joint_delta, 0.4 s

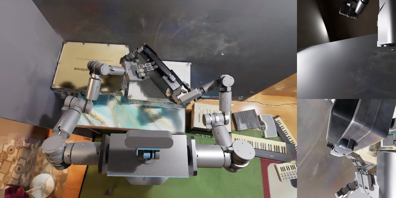R joints 156 -92 85 55 80 -117 22, 456 -200 438, 88 45 -14, 39 -86 -32, 74, tips -102 -11 161, -151 -118 143, -122 -132 146, -51 -80 44, -35 -101 42. L joints -150 -95 -77 57 -38 -83 54, 576 18 602, 27 -76 60, -32 -65 -69, 165, tips -105 7 160, -206 187 109, -177 207 116, -47 84 41, -28 103 41. Camera -13 3 1482, 34 0 -94, 2 -100 1

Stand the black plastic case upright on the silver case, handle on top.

R494501503499504510501486t500500500i500500500r500500500l500500499 L506481461488534500533498t500500500m500500501r500500500l500500500
